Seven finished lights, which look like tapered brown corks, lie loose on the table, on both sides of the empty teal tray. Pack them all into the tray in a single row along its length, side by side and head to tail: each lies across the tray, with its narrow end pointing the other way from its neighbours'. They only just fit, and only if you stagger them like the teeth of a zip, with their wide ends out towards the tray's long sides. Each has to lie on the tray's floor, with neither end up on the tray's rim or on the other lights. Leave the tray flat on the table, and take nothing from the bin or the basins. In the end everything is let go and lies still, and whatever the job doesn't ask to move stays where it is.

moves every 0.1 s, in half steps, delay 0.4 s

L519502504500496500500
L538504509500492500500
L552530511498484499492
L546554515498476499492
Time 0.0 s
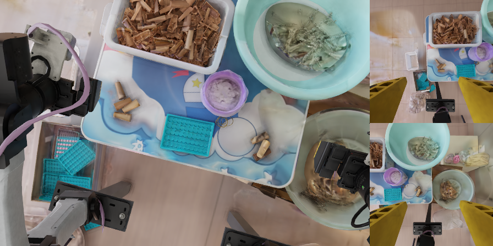C585 R578666253510589545597500477095 L445666288510589545597502475094

L531560515497472500495
L516558515503468500482
L506558515508466499482
L503566512507466500491
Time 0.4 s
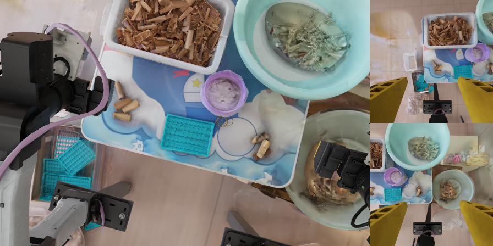C585 R578666253510589545597500477095 L452669289510589543597501475090

L500568513508464499480
L501566516511464498480
L499566514511466498489
L496566515511466498485
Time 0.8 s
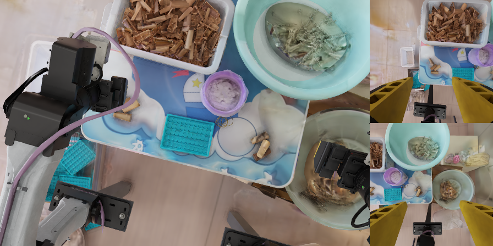C585 R578666253510589545597500477095 L457683289504592540599502485071

L498566516511466498486
L496566515510466500492
L496568515508466499500
L495574516508466499500
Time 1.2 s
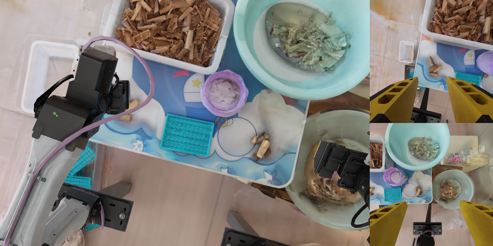C585 R578666253510589545597500477095 L457697289498592539600503499048

L495578514506468499500
L495572514504472501500
L495558514507476500500
L495548514507478500500
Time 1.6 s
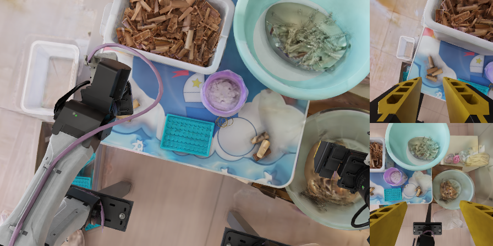C585 R578666253510589545597500477095 L458709289493592539599502513038

L494540511506482502500
L496532509506484502500
L494522505505488504500
L493518502502490504500
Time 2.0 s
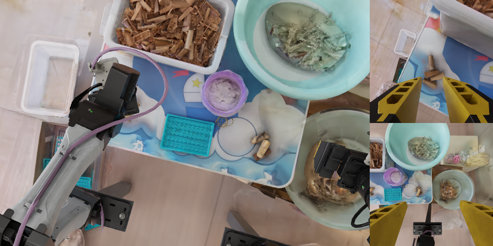C585 R578666253510589545597500477095 L458721289489592538597502524038

L490518503502492504500
L490522500499492504500
L488524496498492506500
L490524497498492506500
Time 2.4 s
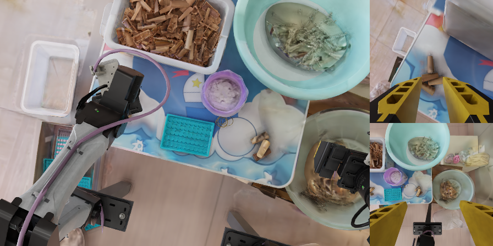C585 R578666253510589545597500477095 L458726290488591539595500530038

L490522497499492504500
L489516494499494504500
L489510494499494504500
L491506496500496507500
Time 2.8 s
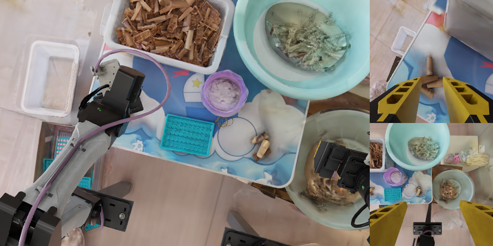C585 R578666253510589545597500477095 L458729290487591539595500532038

L491506496498496506500
L489506494498496506500
L489506494498496506500
L489504494498496506500
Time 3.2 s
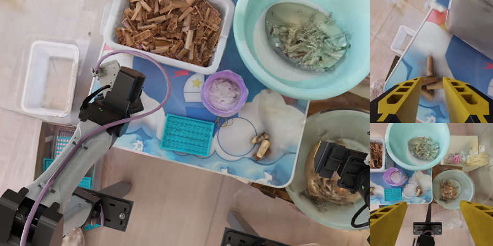C585 R578666253510589545597500477095 L458730290487591539594499533038

L492504494
L494504495
L496504495
L498502496
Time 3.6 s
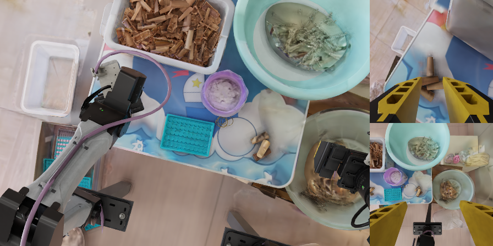C585 R578666253510589545597500477095 L458730291486591540594500534038

L500502497
hold
hold
hold
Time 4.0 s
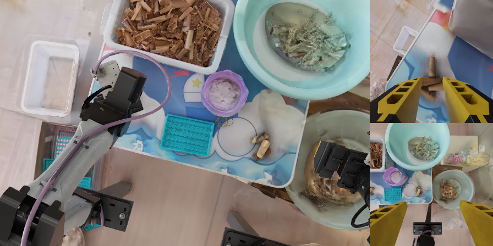C585 R578666253510589545597500477095 L457731290484591539594502535038

R482500504497502500500 L494516515
R461500509496506502500 L487532530500502500500
R438506514490510503492 L490542530
R426510512488518503492 L494540525504504498500
R436512510486522502500 L505530521506506495500
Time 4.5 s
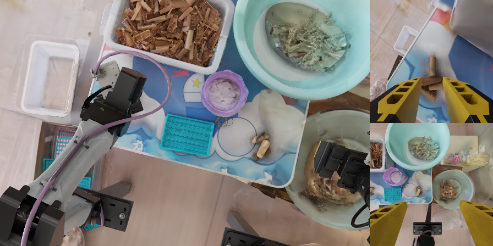C585 R578666253510589545597500477095 L457731290483591538594502535038

R446528505485528504483 L507520520508506493500
R456544502485532504483 L509514519506506495500
R457556501483532502491 L508512516506506495500
R467574501482532504480 L508506513505504494500
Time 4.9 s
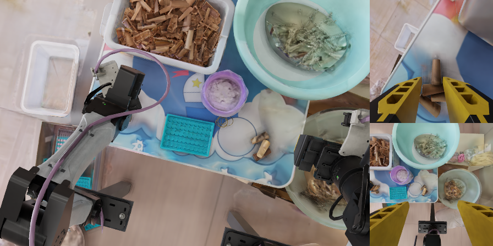C585 R566667256508590542598501478087 L455739291481592536593505536038

R479582505483532502481 L507504510504504495500
R486584505486530502490 L506498512504504495500
R490582507488528503485 L507498510502504494500
R491584508489526504485 L506500509501504496500
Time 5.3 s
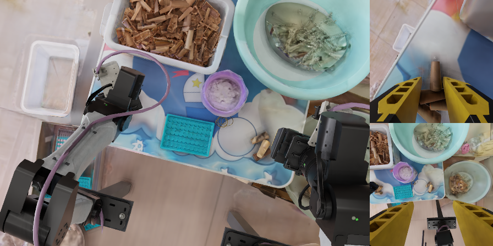C585 R556674257509594534595502470066 L455742292482591537593504535038

R494584508489526504492 L506500509501504496500
R495588506489524504500 L504498508
R494588505488522506500 L505496506
R494586505490520507500 L504496505
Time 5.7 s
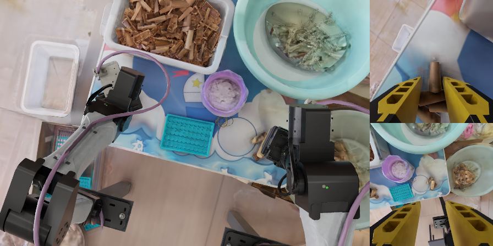C585 R553688257510597523591501458041 L455742293482591538594504535038

R494588505490520507500 L504496505501500498487
R494590505491520508500 L502496504503500500487
R495578504491518508500 L502496504503500500492
R496568502494516508500 L500496503503500500487
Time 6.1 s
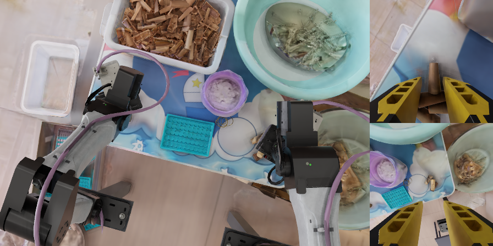C585 R552702257510598515586499449037 L455742293484591538594503534038

R496558502495512506500 L500496503502500501487
R500540500496510505500 L499498502500500500492
R501524498496508502500 L500498500500500500493
R501510496496506502500 L500486500500500500493
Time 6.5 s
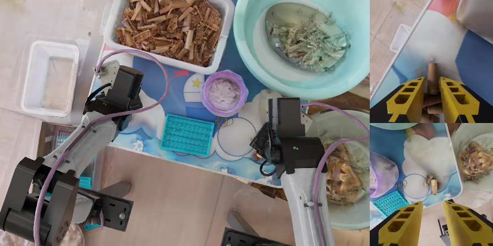C585 R551715258507599509582499442037 L455742293485591538594502533023

R500508493 L500476500
R501508488494504501500 L500456500
R502508487493502500500 L500440503
R502508487493502500500 L521436485500506500490
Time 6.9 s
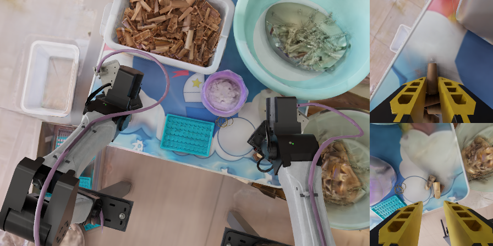C585 R551721259505599509580501440037 L455742293485591538594502533020

R503506490 L541442465499512502490
R502504494 L535464459496512502490
R502502494 L545478453495512504490
R499500494 L547484453496512502490
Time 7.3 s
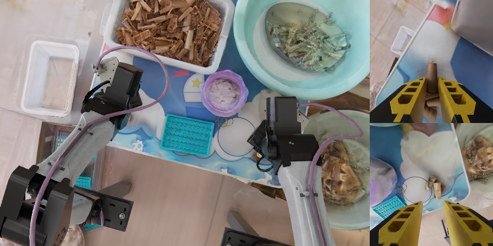C585 R551721259505599509579501439037 L456736295485591540594501533020

R501500496 L557482450499512502490
L565482449502516501490
L564484450503514502490
L560486452503512502490
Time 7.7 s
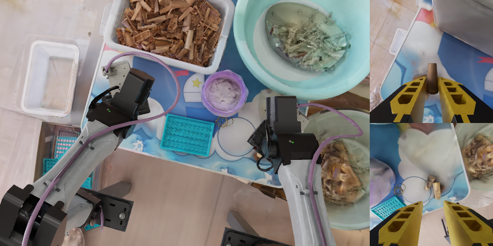C585 R551722259505600508579501438037 L464731290489591540597501524020

L561488455503512502490
L561488455504514501490
L559492457503514502490
L561498455503514502490
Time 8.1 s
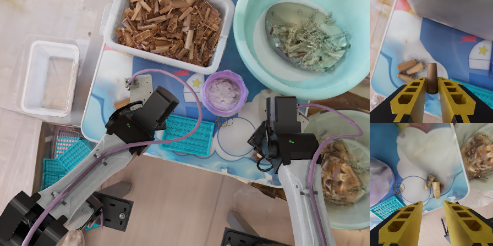C585 R551722258505600507579500438037 L476730281495591540599501510020

L562502456502514504490
L561504455502512504490
L558506458502512504490
L551506465502508504490
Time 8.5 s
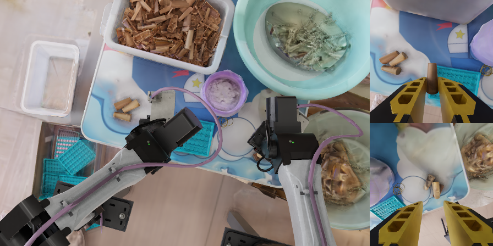C585 R551722258505600507579500438037 L488728273501591542600500497020

L541508471502506504490
L532506477503504502490
L522504484
L518506489503500502490
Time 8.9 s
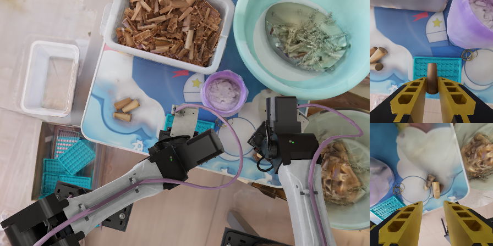C585 R551722258505600507579500438037 L500729265506591541599500485020

L515506494
L512508494505500504490
L512508494
L514508495504500501490
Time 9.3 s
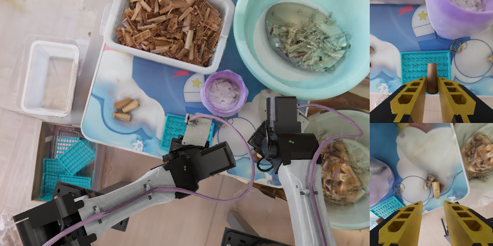C585 R551722258505600507579500438037 L506730261508591540598500479020

L514508495
L515506496504498501490
L511504498
L506500502
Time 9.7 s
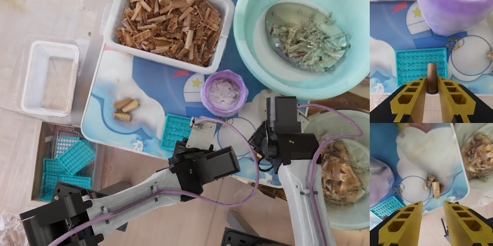C585 R551722258505600507579500438037 L508732259508591540597501477020

L501500506
L499498504
L499498504
hold
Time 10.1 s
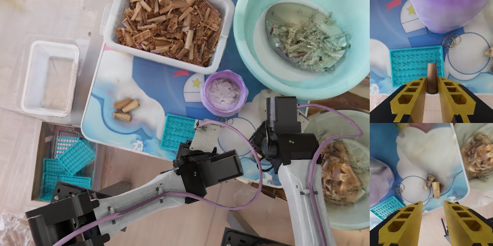C585 R551722258505600507579500438037 L510733258509591540597501476020

hold
hold
hold
hold
hold
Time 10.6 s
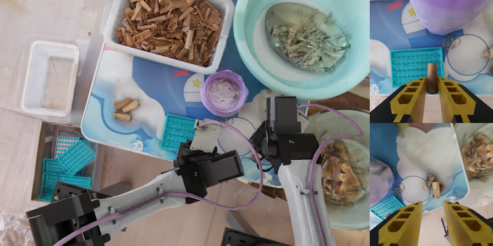C585 R551722258505600507579500438037 L510732258509591541597501477020

hold
hold
L512514497
L526526495503502500490
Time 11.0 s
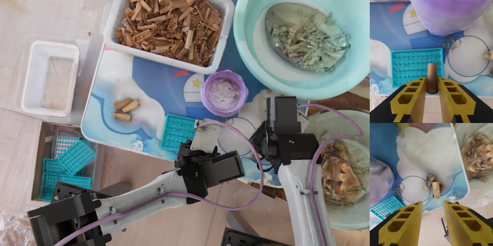C585 R551722258505600507579500438037 L510732259508590542598502478020

R506518492498496503500 L525536493
R512538484492494507500 L517538498
R511558486490488510500 L510528503
R502568497488484513500 L502526504
R492564507493486510500 L494520501
R492556511497488508500 L490516500
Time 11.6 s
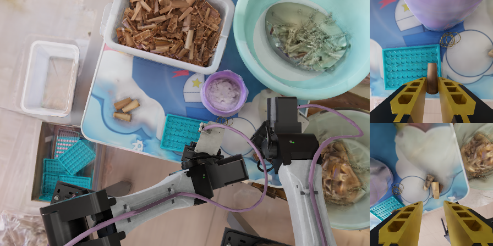C585 R552723257505600506579499438037 L513737257507591542597504476020

R492538511504492505500 L490512500
R493528512505494504500 L488512499
R494518511505496504500 L487512498
R496512509 L487512498
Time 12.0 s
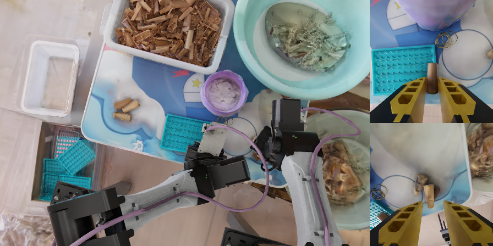C585 R554733254501600498581498441037 L515739258509590543597502476020

R494508508 L490510497498500503514
R496506505 L494504498499500502507
R496506502 L497502500
R496506502
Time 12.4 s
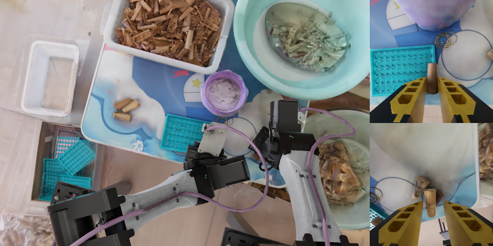C585 R553736255500600499582499442037 L515739258509590543597501476020

R496506502
R497504500
hold
hold
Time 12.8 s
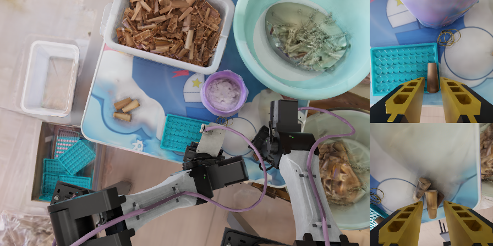C585 R553737255500600500582500443037 L514740257508590543597502476027

hold
R500500500500500500487
R500500500500500500487
R500500500500500500493
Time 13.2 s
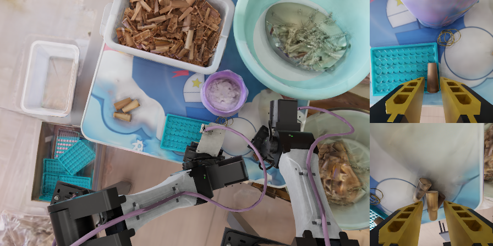C585 R553737256499600500582500443037 L514740257508590543597502476027

hold
hold
hold
R500500500500500500488 L501490498
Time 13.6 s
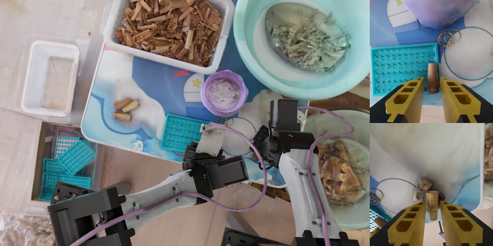C585 R553737256499600500583501444024 L514740257508590543597502477027

R500500500500500500488 L501478498
R500500500500500500493 L503458500
R500500500500500500494 L504438501
R500490500500500500494 L484426511498510493500
R500482500500500500494 L462424521497518490500
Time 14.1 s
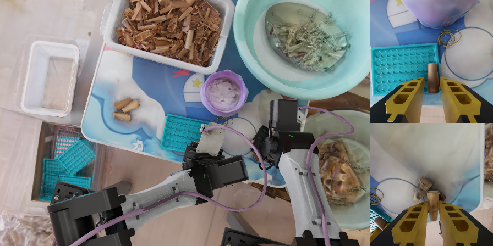C585 R553737256499600500583501444018 L514740257508590543597502477027

R500478500500500500504 L452438521496522492500
R500464500 L439464519492532497500
R499452502 L438480516490540497500
R499442504 L430486520490544497500
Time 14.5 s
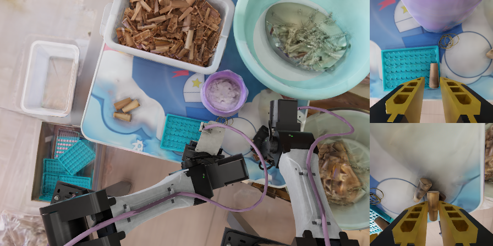C585 R553737256499600500583501444018 L512734259509590542597502476027

R501450506 L463482510493538492500
R482450504508494496500 L470482510494544491500
R464450505513490492500 L465486514493548490500
R456446509517488490500 L453486520493548490500
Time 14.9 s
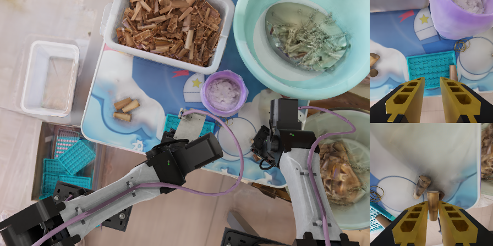C585 R553735255499600498583500444018 L499729264513592538595500468027

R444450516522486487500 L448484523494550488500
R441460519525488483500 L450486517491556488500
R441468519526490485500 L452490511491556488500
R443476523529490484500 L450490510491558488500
